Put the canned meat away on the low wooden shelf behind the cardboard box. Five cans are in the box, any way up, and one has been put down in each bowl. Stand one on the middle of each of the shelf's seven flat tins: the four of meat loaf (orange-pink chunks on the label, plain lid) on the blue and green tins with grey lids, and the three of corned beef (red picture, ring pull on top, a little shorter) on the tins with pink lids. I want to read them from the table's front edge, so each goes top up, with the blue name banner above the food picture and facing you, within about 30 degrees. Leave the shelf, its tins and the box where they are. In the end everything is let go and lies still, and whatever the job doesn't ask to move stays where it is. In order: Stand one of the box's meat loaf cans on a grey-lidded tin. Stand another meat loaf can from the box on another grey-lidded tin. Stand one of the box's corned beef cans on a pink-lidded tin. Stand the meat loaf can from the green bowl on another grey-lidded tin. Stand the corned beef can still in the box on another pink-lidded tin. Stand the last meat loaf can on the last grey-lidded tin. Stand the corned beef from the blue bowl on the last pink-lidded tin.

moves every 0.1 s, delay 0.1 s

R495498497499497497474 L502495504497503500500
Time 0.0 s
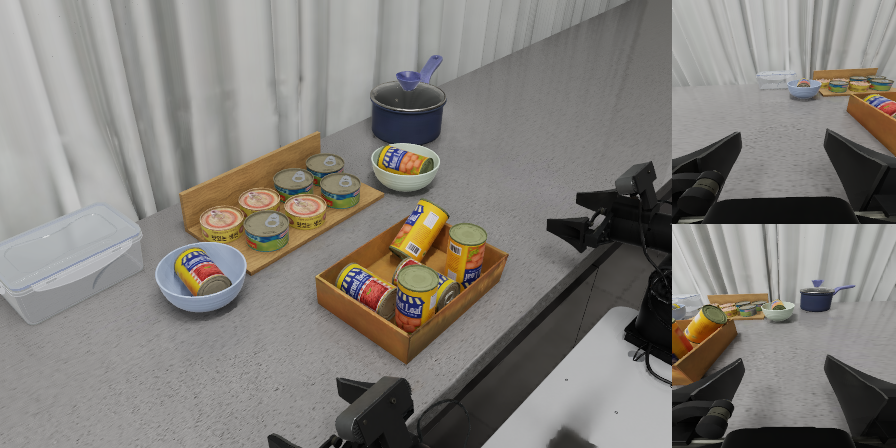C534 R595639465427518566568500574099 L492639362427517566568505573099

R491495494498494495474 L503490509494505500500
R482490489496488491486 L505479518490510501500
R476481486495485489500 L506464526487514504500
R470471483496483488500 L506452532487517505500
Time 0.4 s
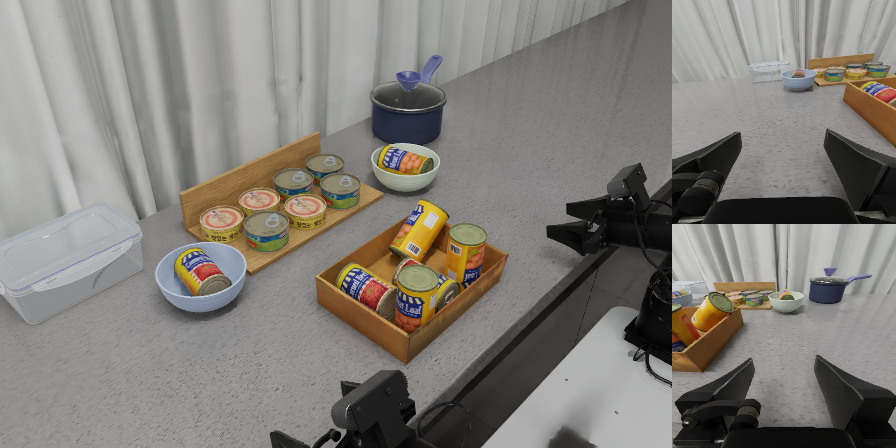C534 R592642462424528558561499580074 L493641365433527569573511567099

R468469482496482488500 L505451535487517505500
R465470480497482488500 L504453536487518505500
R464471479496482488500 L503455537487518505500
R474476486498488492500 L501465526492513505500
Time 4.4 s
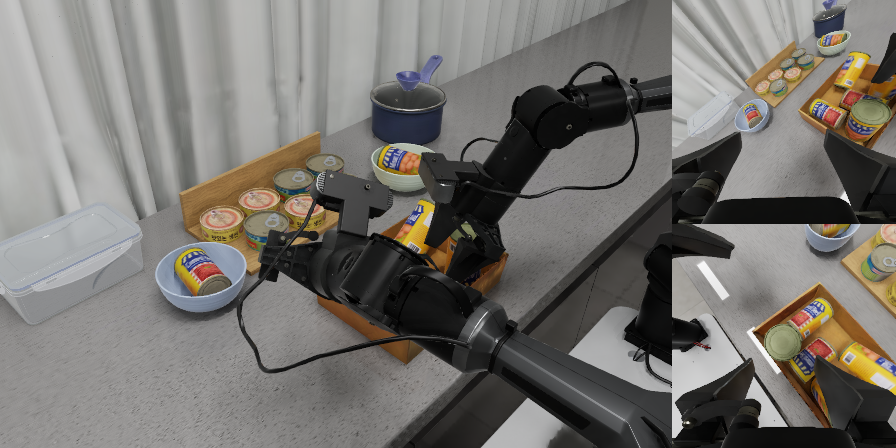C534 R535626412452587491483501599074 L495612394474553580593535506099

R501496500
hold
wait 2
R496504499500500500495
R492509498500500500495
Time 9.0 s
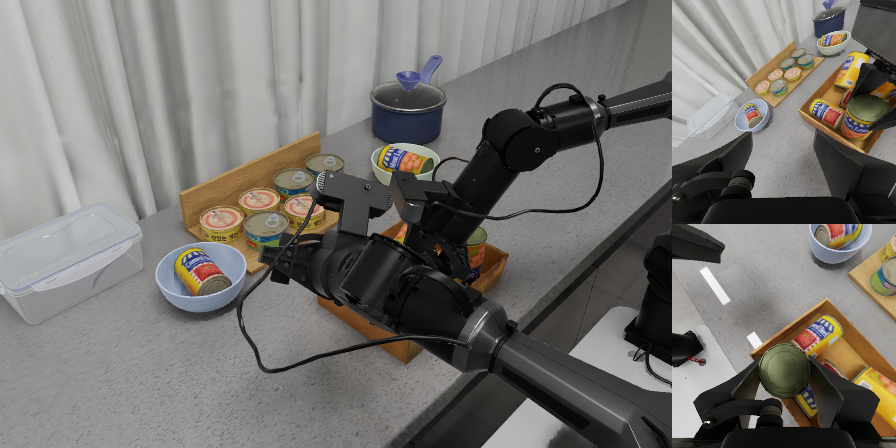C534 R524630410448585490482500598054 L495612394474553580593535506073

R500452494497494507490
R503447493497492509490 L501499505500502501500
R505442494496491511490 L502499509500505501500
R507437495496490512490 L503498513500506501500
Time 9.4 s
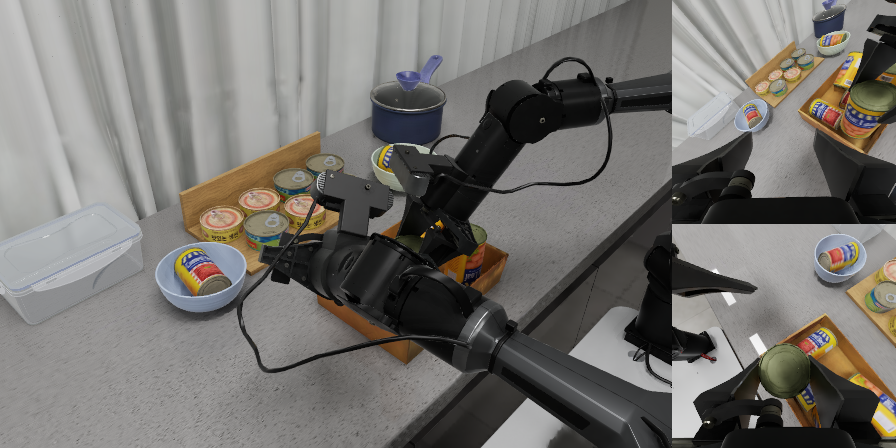C534 R523620408447583485475501597054 L495612395475553581593535506073

R506447496497493511490 L502498512500506501500
R505449504499492512490 L505497518500509502500
R504448512500491513490 L507496525500513503500
R503444517501490514490 L510495530500516503500
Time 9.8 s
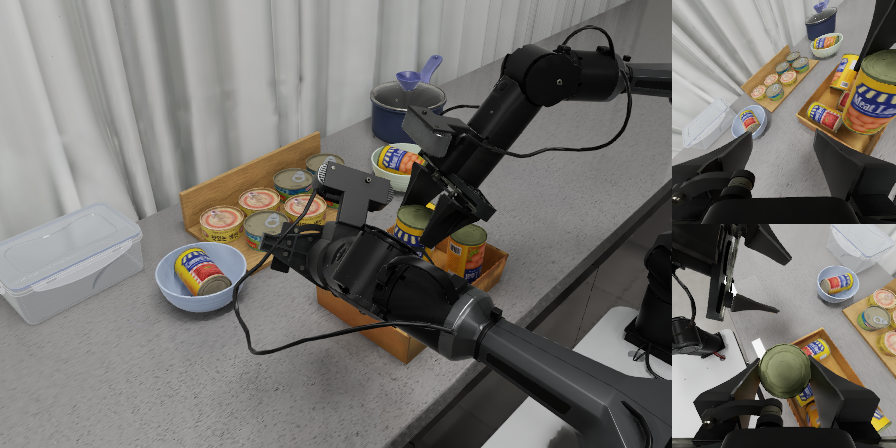C534 R524609408442579479466500594054 L496611399480553582593537499073

R500449526503492515490 L511495531500516504500
R498458532505493514490 L513495531500516504500
R495465537506495513490 L514495531501517503500
R497471525504496511490 L510495522501513502500
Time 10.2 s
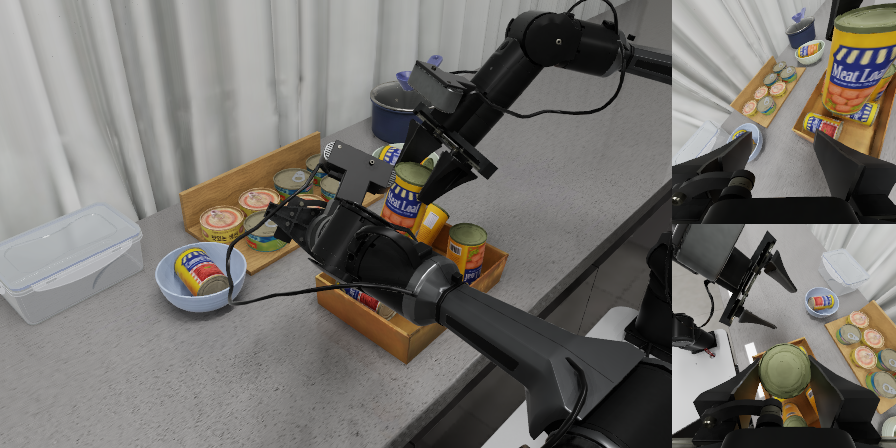C534 R523599418437574478458490590054 L498610409491553584590541483073

R498470525505494512490 L513494524501514502500
R499469527506491514490 L517493529501517503500
R499468525506491514490 L517494528502517503500
R500470526508489515490 L519493531502520503500
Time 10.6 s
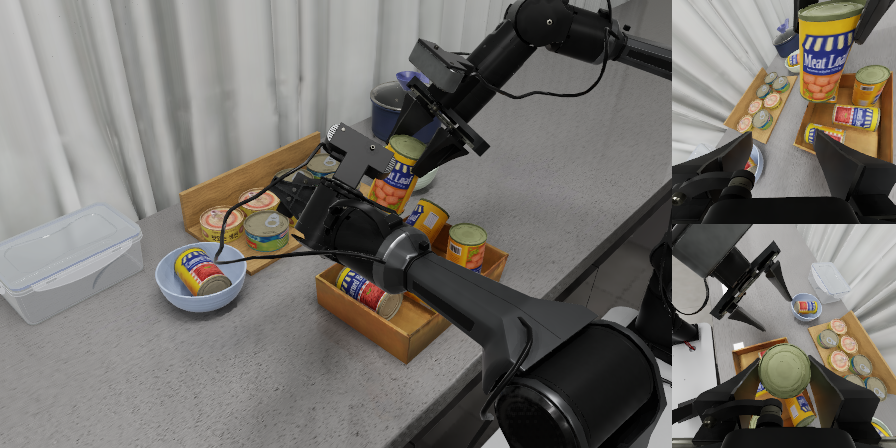C534 R522596430433571480453480586054 L500609417502553585585545471073

R502472527509488516490 L521492535503522504500
R502476517506490514490 L519492526502518503500
R503484514506491515490 L521491526503519503500
R503489512505491515490 L523490528504520503500
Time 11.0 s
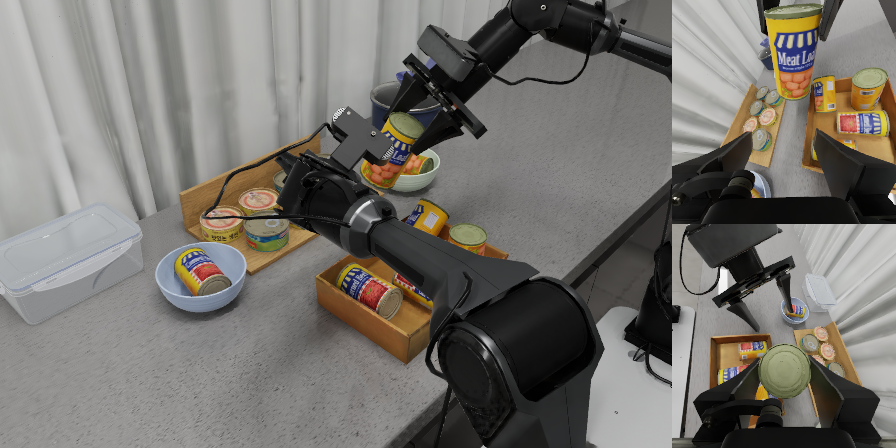C534 R522594440429567479445466577054 L503609428515553584575549456073

R501487509504493514490 L522490522504518502500
R501488508503494515490 L522490520504517502500
R501489505502496514490 L521489517504516501500
R502490505502497514490 L522488516504516501500
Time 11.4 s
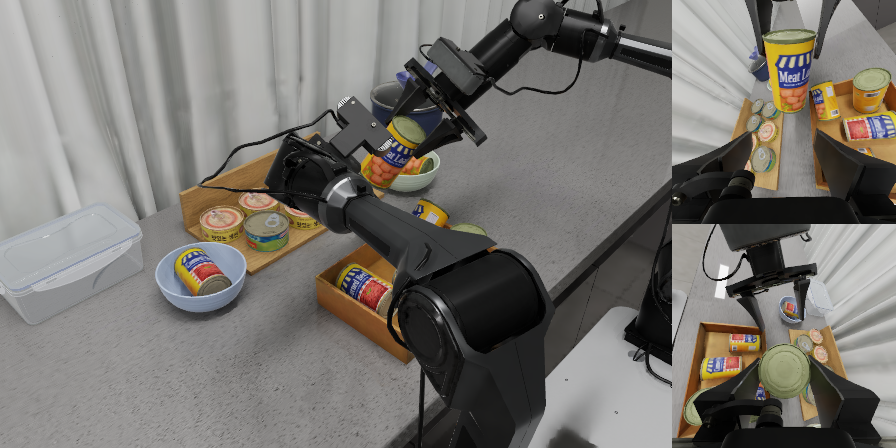C534 R523598445426563477442456568054 L505609437525552582565553446073

R501488503501498513490 L521488513504515501500
R500484500499499511490 L520487506503511500500
R500483499498499510490 L519487502503509499500
R500483498497500509490 L518486500503508498500
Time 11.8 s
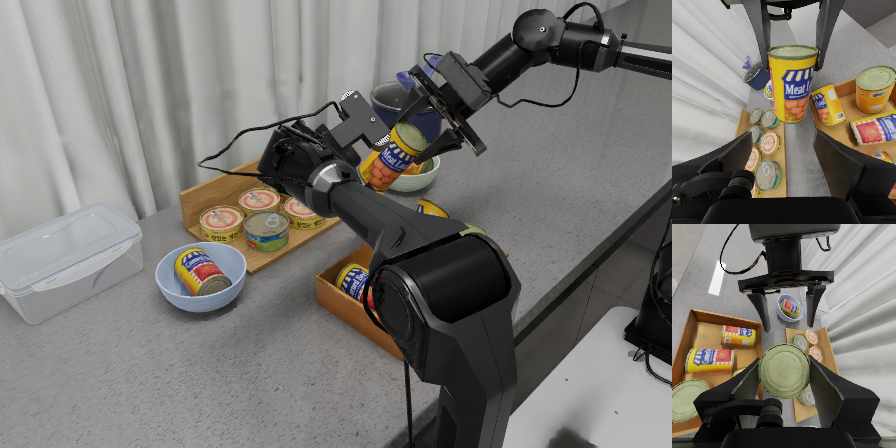C534 R524601448423560478442449564054 L507609443532552579558555440073

R501484499498500509490 L518486500503509499500
R501485499498500509490 L518486500503509499500
R501485499498500509490 L518486500504508499500
R500485499497500509490 L518486499504508498500
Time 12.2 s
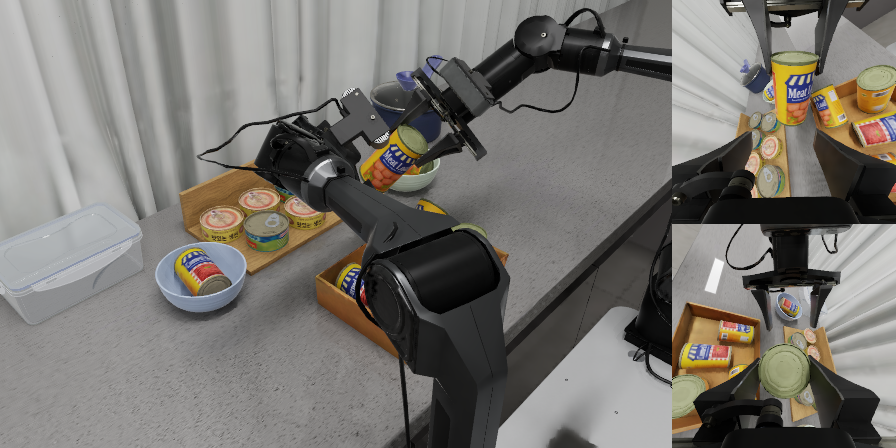C534 R525603450421558479443446562054 L508609445535552578555556438073

R500483497496501508490 L518485498503507498500
R499481496496501508490 L517485496503506498500
R499479494495501507490 L517484494503505498500
R499479494495500507490 L516485493502505497500
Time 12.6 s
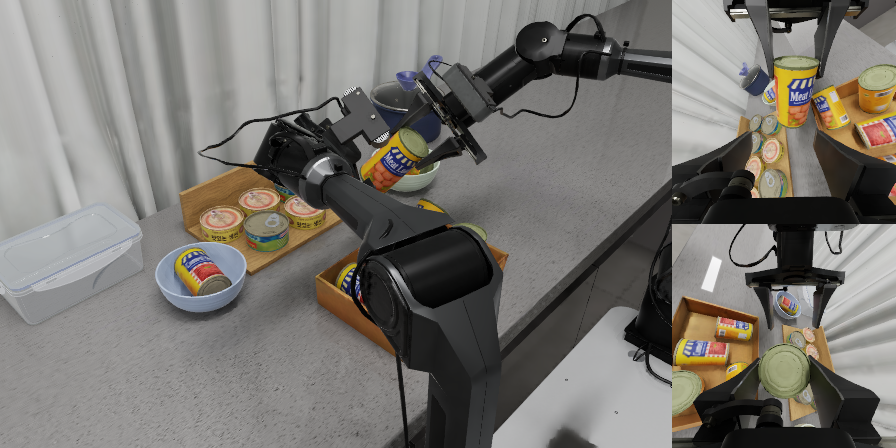C534 R525605451420557480444443561054 L508609447536551578553557437073

R499479494495500507490 L516485493502505497500
R499479494495500507490 L515486493502505498500
R499483494495500505490 L513487494503504498500
R499488496497500503490 L509489496503502499500
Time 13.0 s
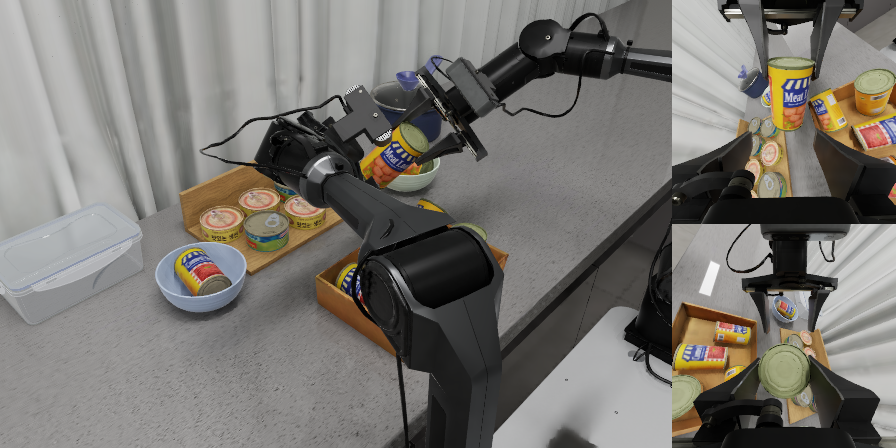C534 R525602450418554479446443562054 L510608446539551577552557436073

R499493498 L505493497
R499496499 L502499499
R500498499 L500502499
L500503500
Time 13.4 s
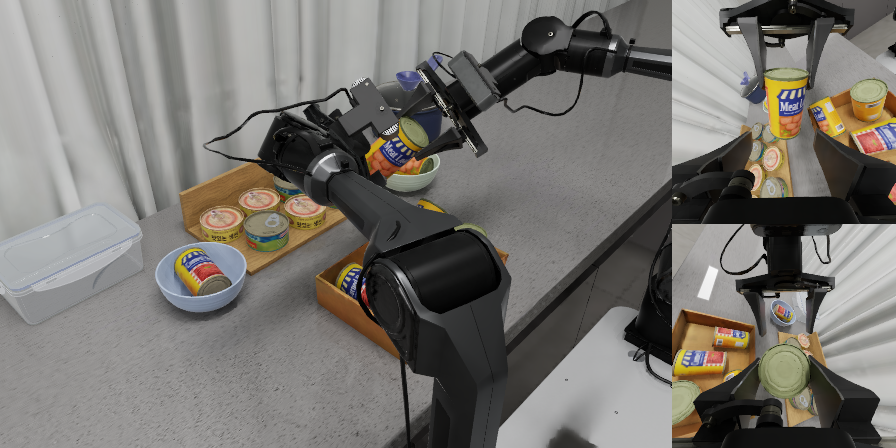C534 R525600449417551478448443563054 L512605445540548578551558437073

L500503500
L500502500
hold
hold
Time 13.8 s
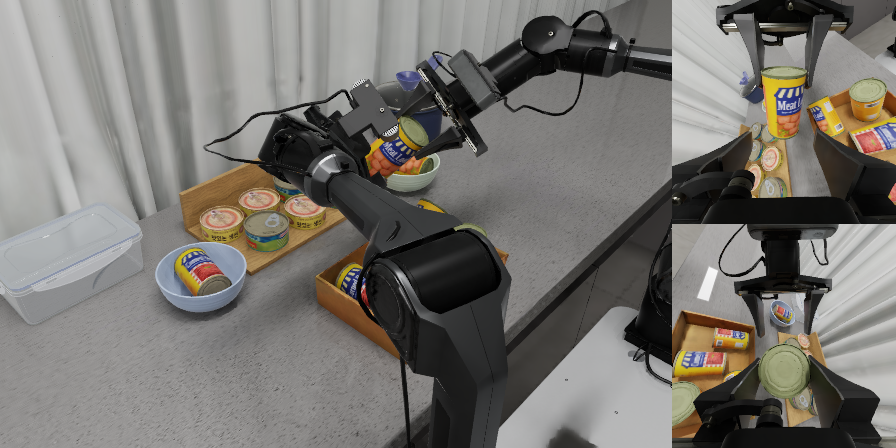C534 R525600449417551478448443563054 L512605445541549577551558436073

hold
L502502505497502501500
L505502510495503503500
L509505516495503503500
L510508518495502502500
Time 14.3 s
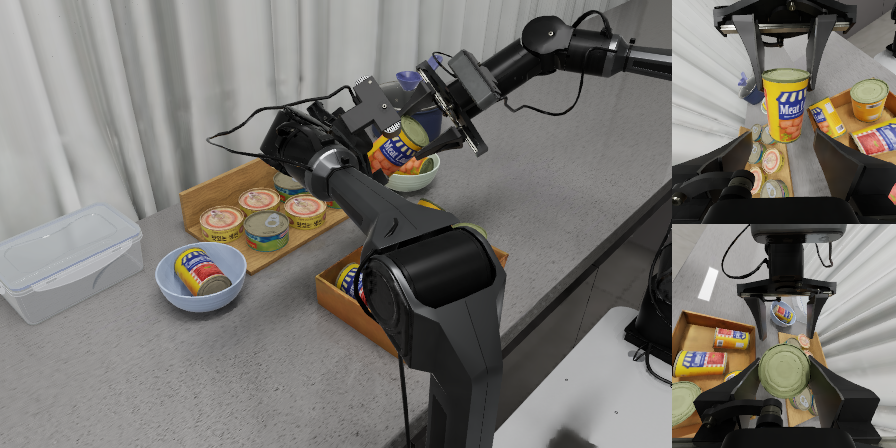C534 R525600449417551478448443563054 L514605447542551575549557434073

L510509518497501502500
L504506513
L502504511
L500502511500497502500
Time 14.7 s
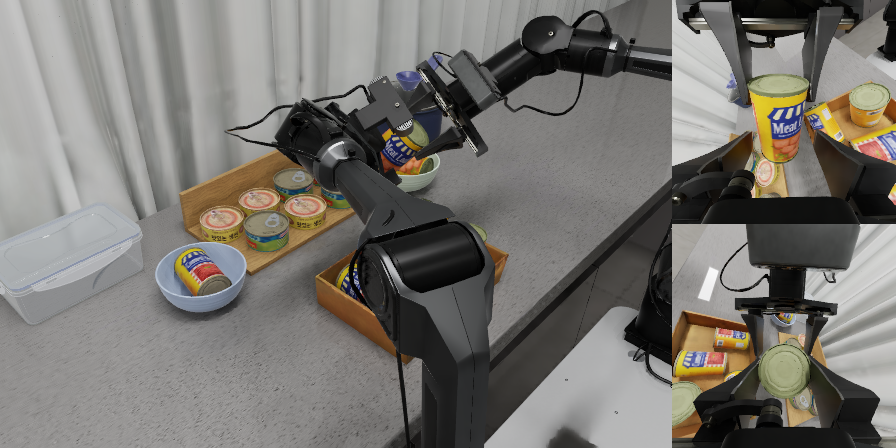C534 R525600449417551478448443563054 L519609451545554571546554430073

L500501512501497502500
L500500511501497502500
L499500510501497502500
L499500510501498502500
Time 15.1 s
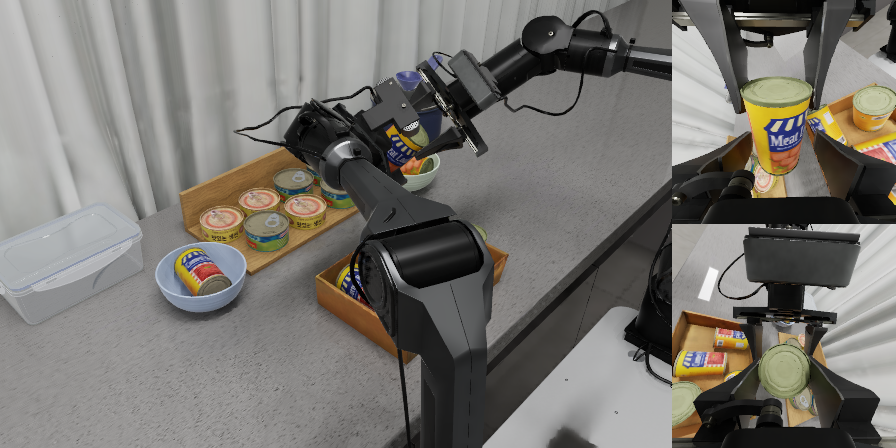C534 R525600449417551478448443563054 L521610453545555571546554430073

L499500510501498502500
L497498509502497502500
L495497507502497502500
L494497505502497502500
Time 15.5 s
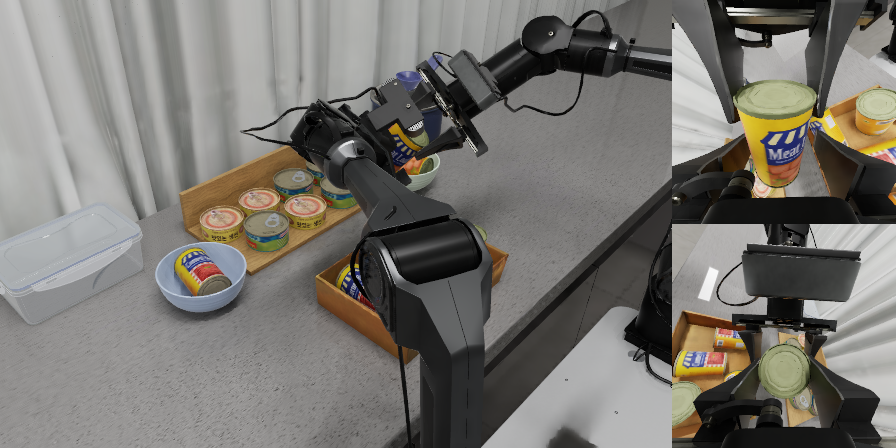C534 R525600449417551478448443563054 L523611455545555571546554429073

L494497504501498502500
L494497504501498502500
L494497504501498502500
L495497502501498502500
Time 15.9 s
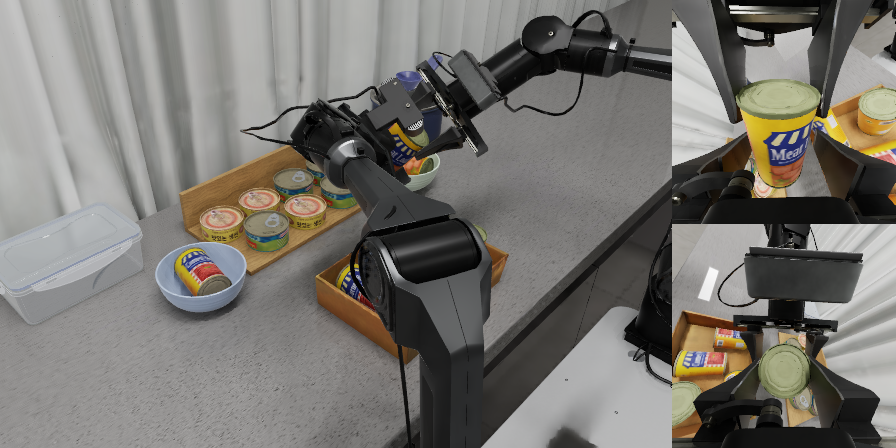C534 R525600449417551478448443563054 L522611456544555571546554430073

L496498502
L498498501
L499498500
hold
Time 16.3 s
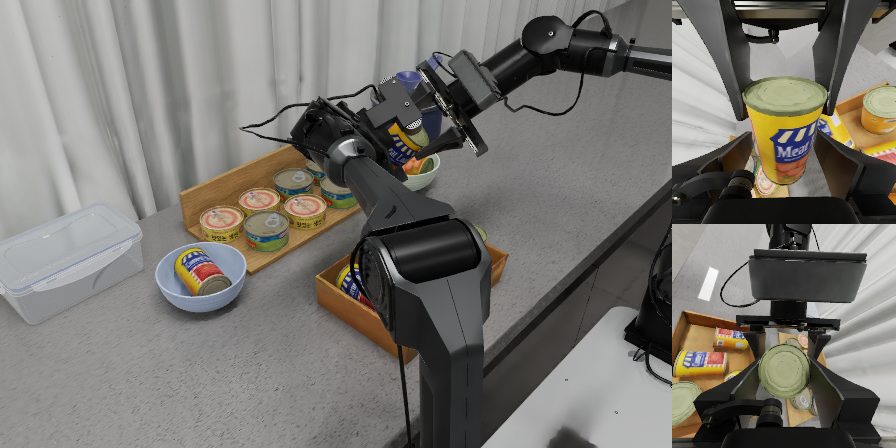C534 R525600449417551478448443563054 L521611456542555572547555431073

hold
L500499500500500500460
L500499500500500500460
L500499500500500500460
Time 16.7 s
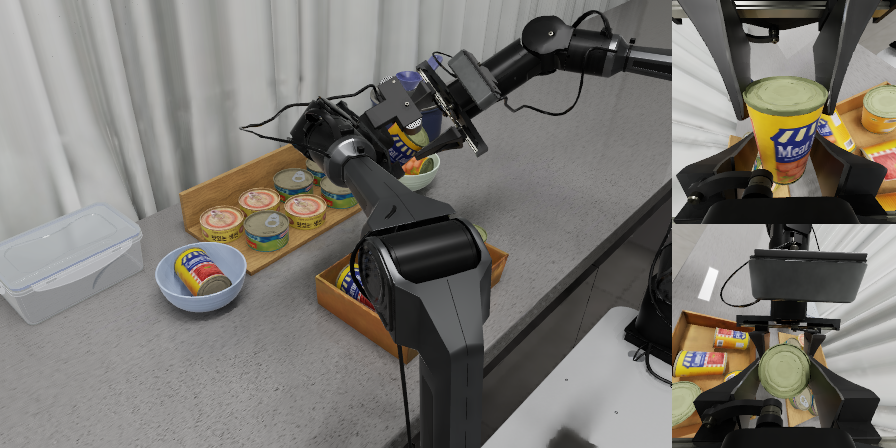C534 R525599449417551478448443563054 L521611456542555572546555431056

L499499500501500500460
L500499500501500500460
L499500500501500500460
hold
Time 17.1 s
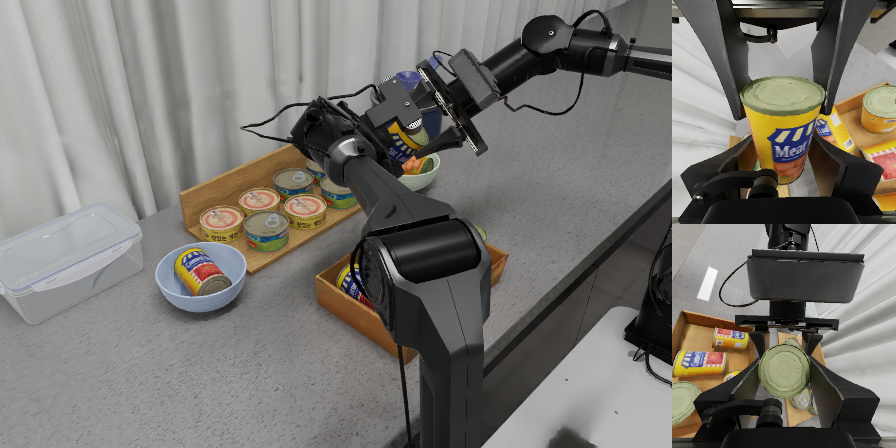C534 R525599450417551478448443563054 L521611456542555572546555431054

hold
hold
hold
hold
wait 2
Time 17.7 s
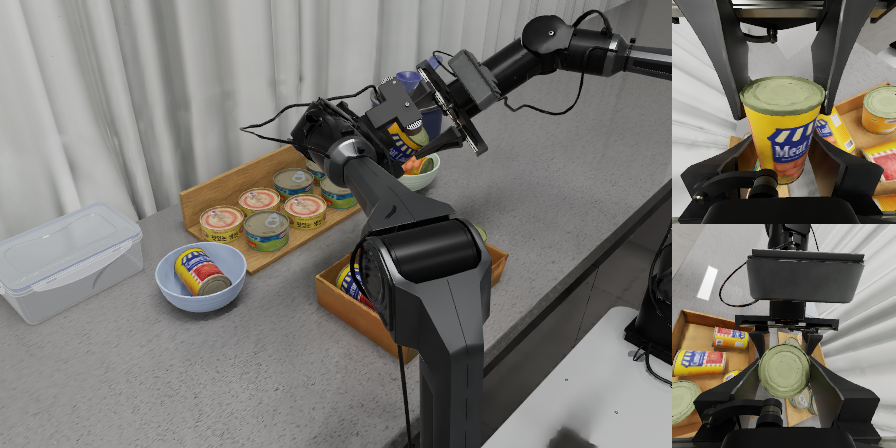C534 R525599450417551478448443563054 L521611456542554572546555431054

hold
R500500499499500500515
R500500499499500500515
R500500499499500500512
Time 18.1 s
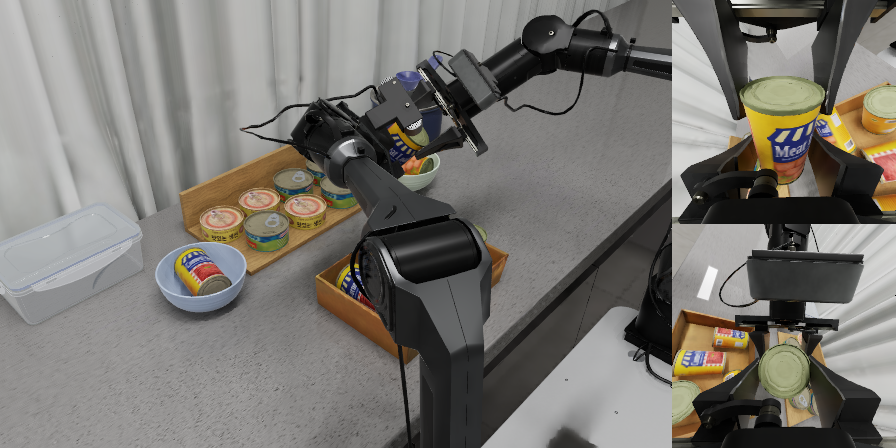C534 R525599449417551478448442563061 L521611456542555572546556431054

R499502500 L500498500
R499504501 L500497500
R499504501 L500497500
R499504501 L500498500
R499504501 L500497500
R499504501 L500498500
R506502502 L496496507501496497490
R512501503500499498500 L491494515502493495490
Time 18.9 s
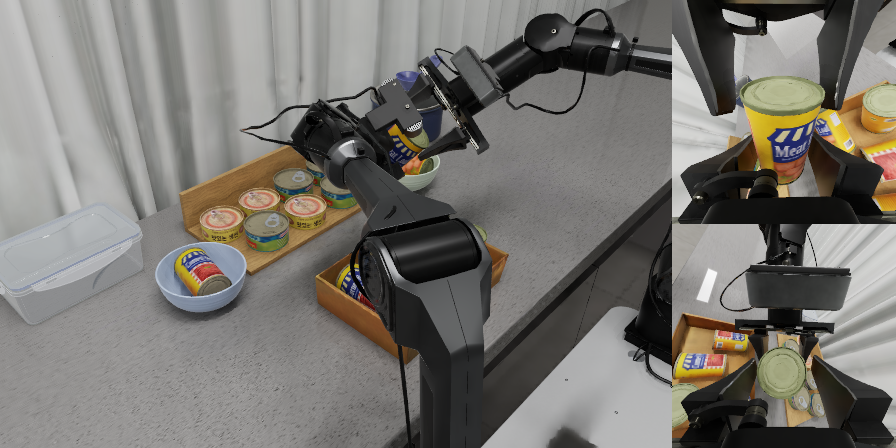C534 R525598449416550478449443564067 L521611456542555572546555431054

R519495507497501497500 L483494526502488491490
R524488508494503498500 L476495534502484488490
R522488503494502498500 L474495529502483489490
R516488498489502498500 L465496532503479487490
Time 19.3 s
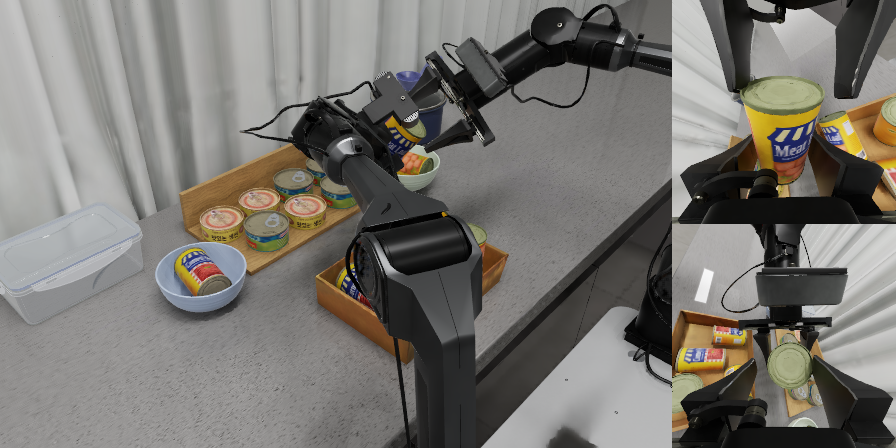C534 R528597455416551481452445568068 L521611462542552574553552433054

R512488495484503498500 L456498537503475485490
R506488498486505499500 L465498530503481488490
R502487506485509500500 L474498528503484489490
R500486507483510500500 L477496529503485489490
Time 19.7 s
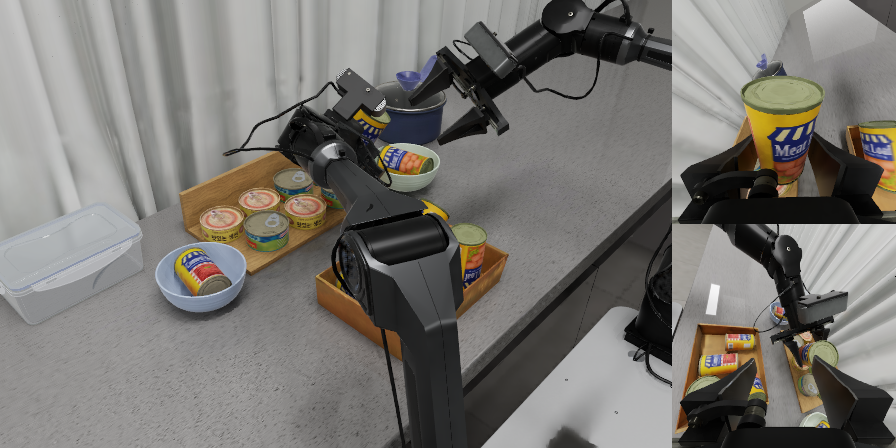C534 R532594453417551477452457577068 L509613473530546583575543449054

R500488506485508500500 L482493524504487491490
R499489507483508500500 L480493525504486490490
R498490509481509499500 L477492528505485490490
R498493508485508499500 L482489522505488492490
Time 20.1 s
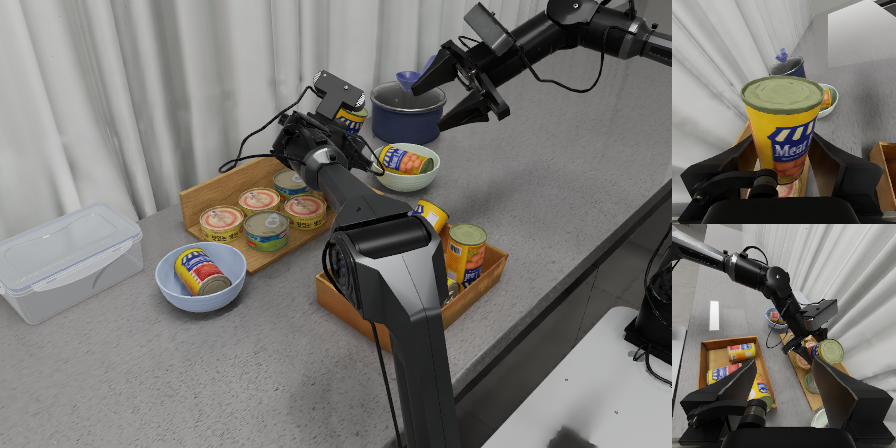C534 R532589455415547477460470587068 L502616482522542588586533462054

R497493509483509499500 L480490522506486492490
R497493510481510499500 L477489525507484491490
R497495509484508499500 L482486519507487495490
R496494510483509499500 L480486519508486494490
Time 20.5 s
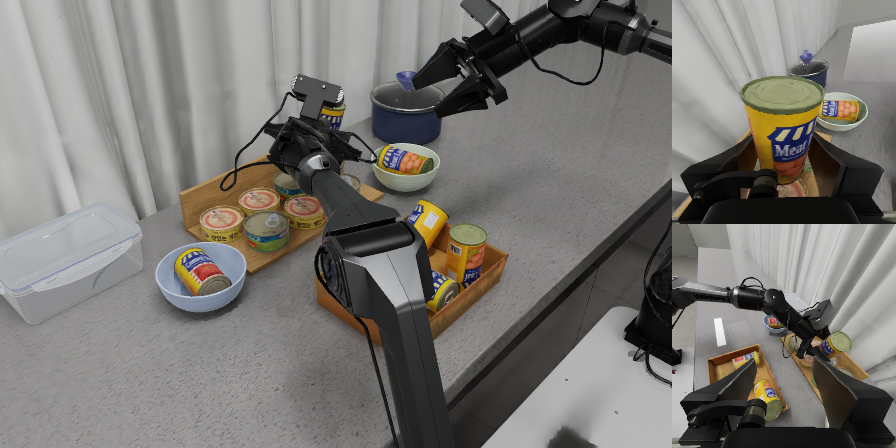C534 R532586458413545478470486594068 L495619490513538592595520478054

R496492511481510499500 L476485522509485493490
R496491512478512499500 L472484525511482491490
R496490513476513499500 L469484525512481490490
R496490513476513499500 L474482519511484493490
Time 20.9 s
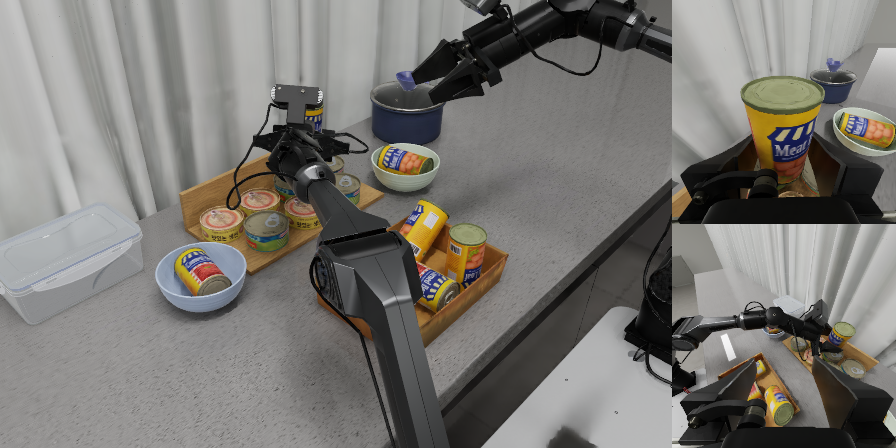C534 R531584460412542480481506598068 L487623498502533594600506496054

R496490514476513499500 L479478513511487496490
R496490515476513499500 L488472506509491502490
R496490515476514499500 L493466501508494506490
R497490515477514500500 L497462498508497508490
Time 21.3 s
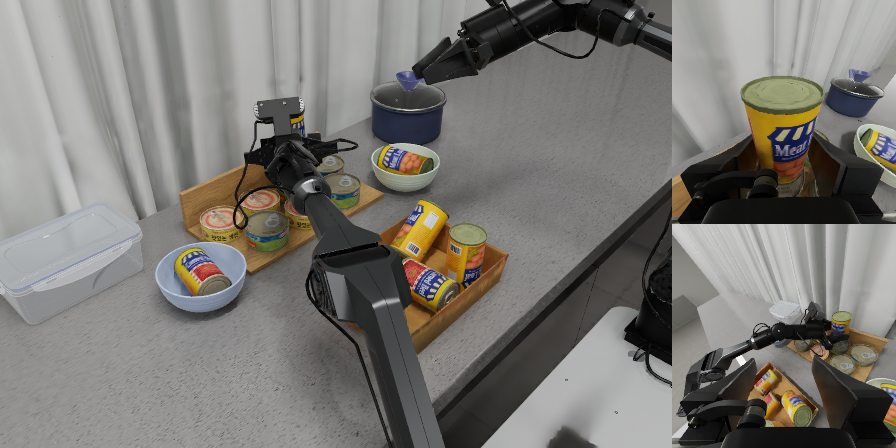C534 R530580464410540483496532595068 L481629503494531595599493509054

R497489515477514500500 L498460498508498509490
R497488517478514500500 L497461497507498509490
R496488519477514501500 L497462497507497509490
R497489520478515501500 L497465497506498508490
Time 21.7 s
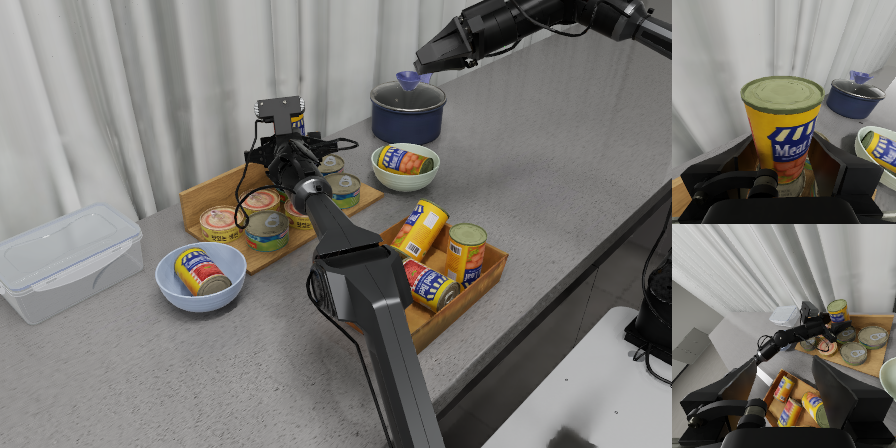C534 R529577467408538486510555583068 L481627504492529595599495510054

R497490520478515501500 L499473498505498505490
R497488520479515501500 L499486499503499503490
R497488521479515501500 L499498500
R497488522479516501500 L500504500
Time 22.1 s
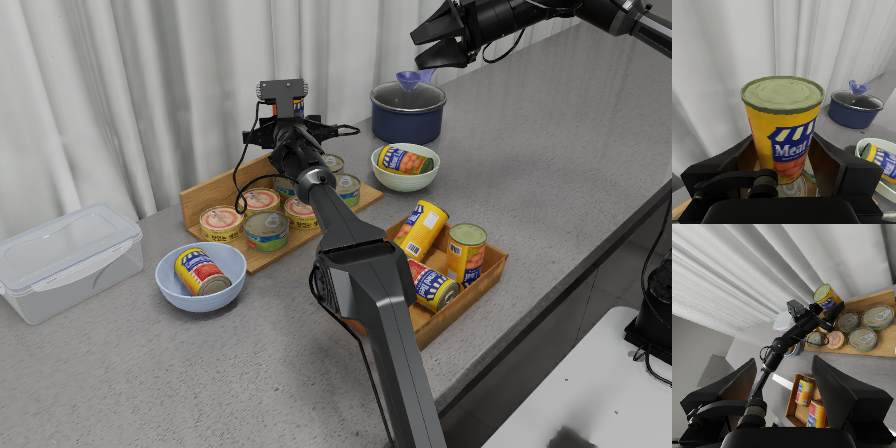C534 R529574471407536490522574563068 L480618503489523597599500511054

R498489521481515501500 L500505500
R499492518487512502500 L500505500
R499493517490511502500 L500504500
R499493517491511502500 L500502500
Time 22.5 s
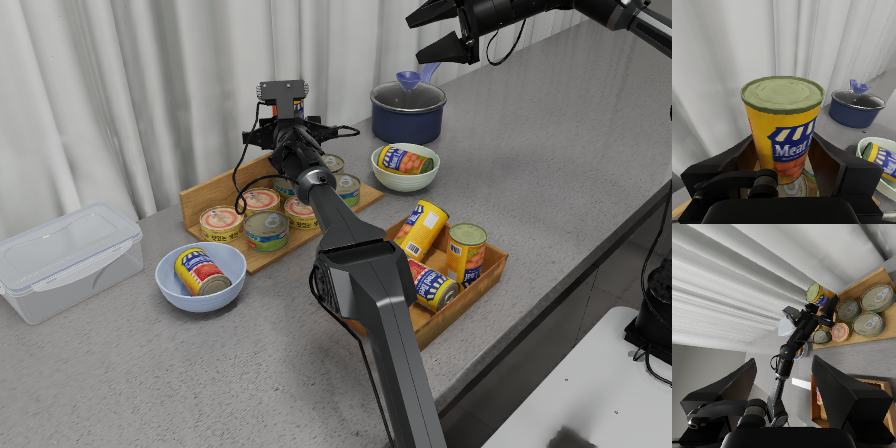C534 R528572474407536494530586542068 L480619503489523597599501511054

R499492518490511502500
R499493516493509502500
R499492517493509502500
R500492517493510502500
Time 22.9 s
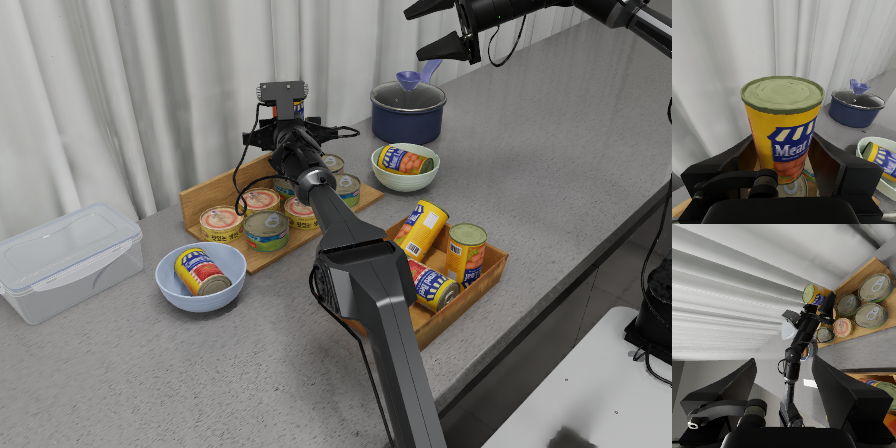C534 R528571476407536496533590528068 L480619503489523597599500511054

R500493516496508502500
R500495513499506502500
R500496512502505502500
R500496511503504502500
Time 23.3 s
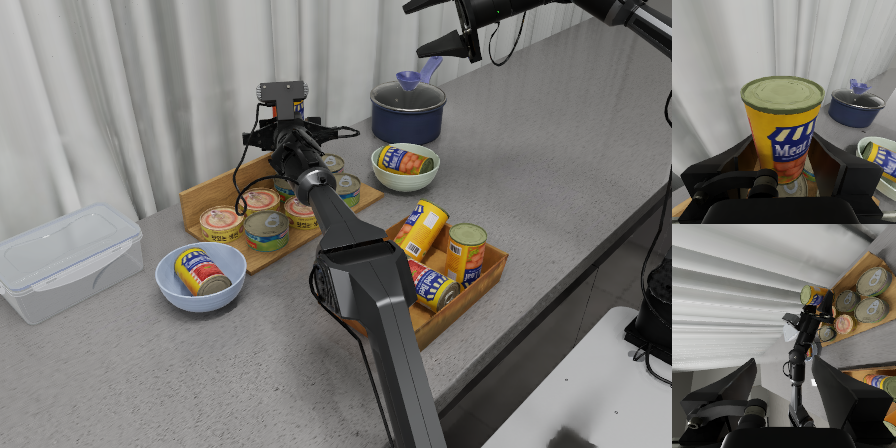C534 R528570477407536498535592519068 L480619503489523597599500511054

R500496511504504502500
R500496511504504502500
R500497509503503502500
R500498506503502501500
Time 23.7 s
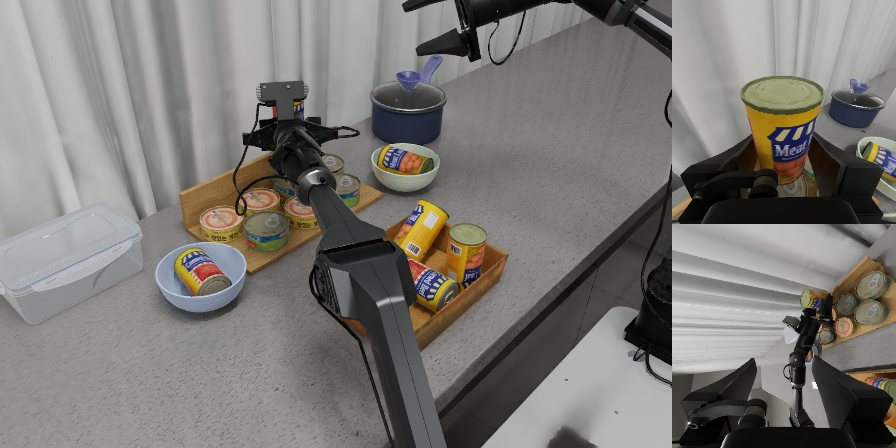C534 R528570479406535501534592519068 L480619503489523597599500511054

R500499503
hold
hold
hold
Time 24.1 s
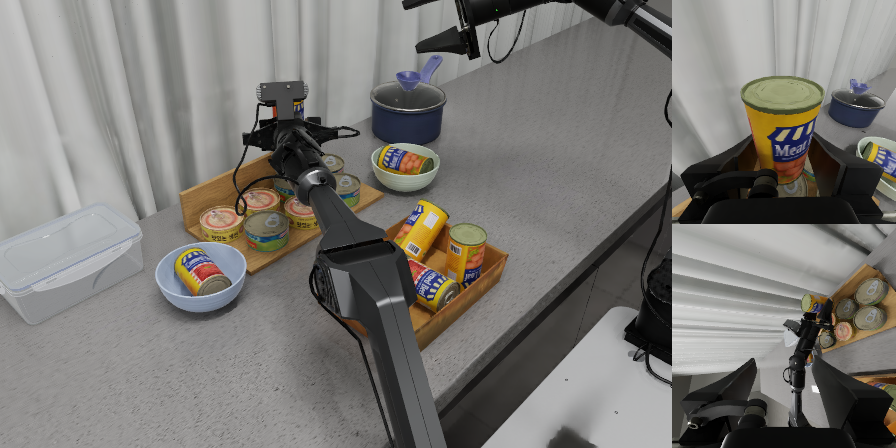C534 R528569480406534503534592521068 L480619503489523597599500511054

hold
L502506501499501500490
L503512502
L504524503499502500490
L504531503
L504527503
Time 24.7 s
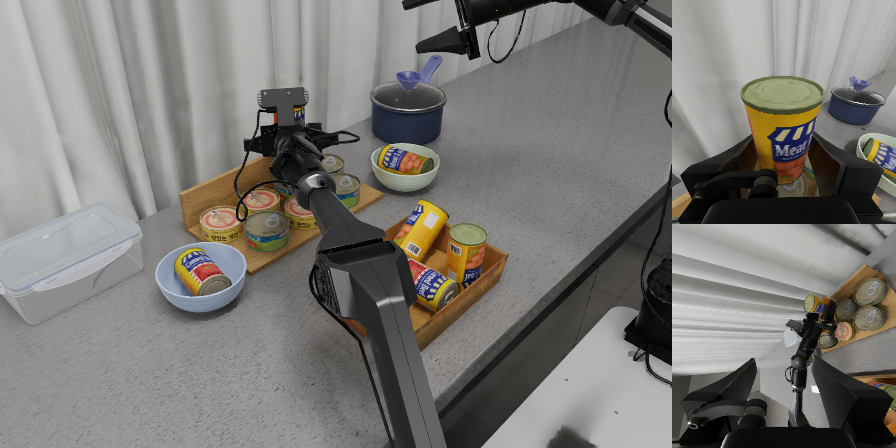C534 R528569480406534503534592521068 L481623503490524597599500510054

L503523502498501501490
L504520502
L505522502497502500490
L507521502497503500490
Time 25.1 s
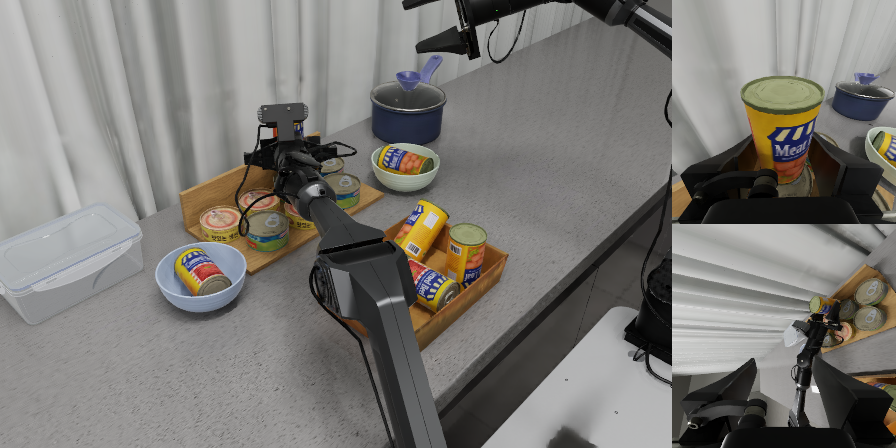C534 R528569480406534503534592521068 L480629503488523597599500512054

L508520502497503500490
L509518501497504500490
L510517501497504500490
L510517502497504500490
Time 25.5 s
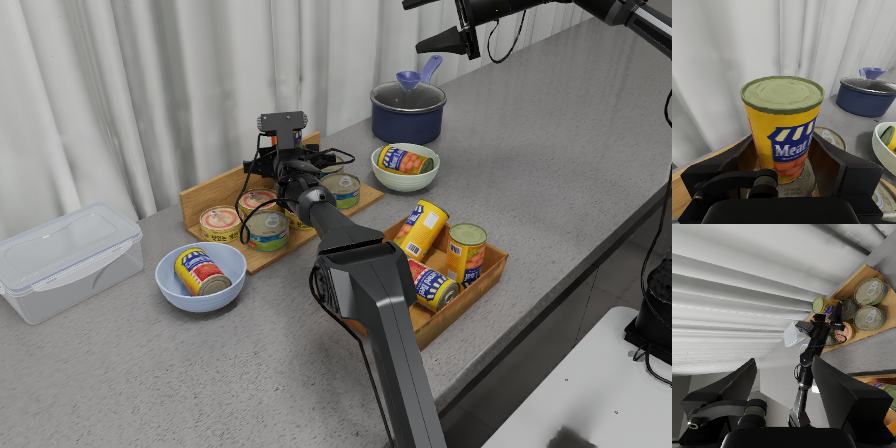C534 R528569480406534503534592521068 L479633503486524596599500514054

L510516502497505500490
L511516502497505500490
L512515502497505500490
L512513502497505499490
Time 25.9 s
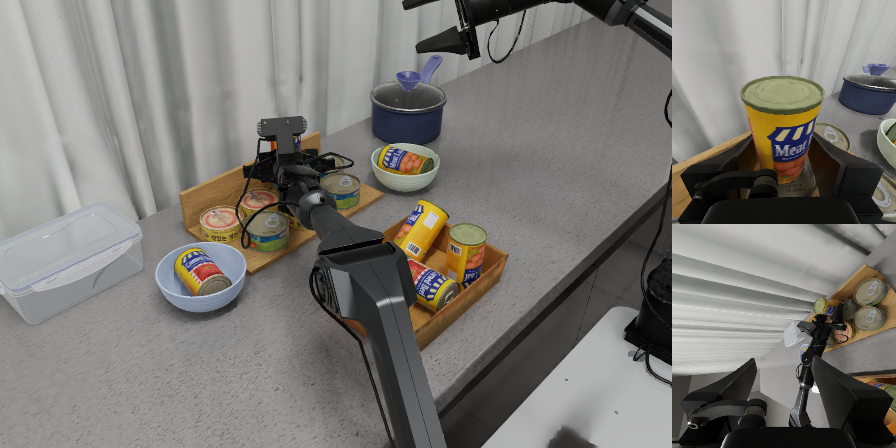C534 R528569480406534503534592521068 L478635503485525596599501516054

L513510502498506499490
L513509502498506499490
L513509502498507500490
L513508502498507500490
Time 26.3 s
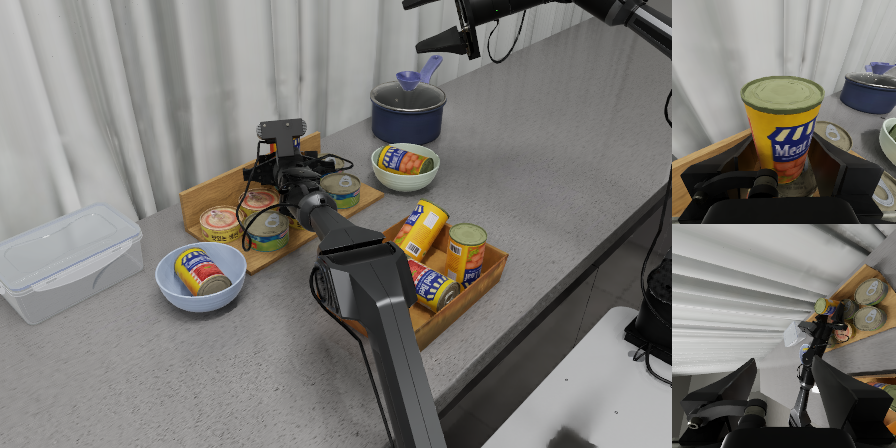C534 R528569480406534503534592521068 L478636503484525595599500516054

L513507502498506500490
L510506502498505499490
L506504501499503500490
L503501501
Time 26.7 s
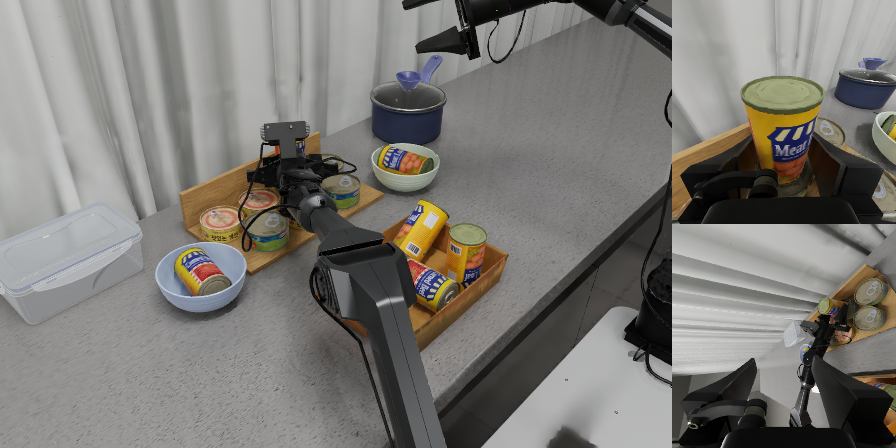C534 R528569480406534503534592521068 L481638503489527596599500512054

L500498500
hold
hold
hold
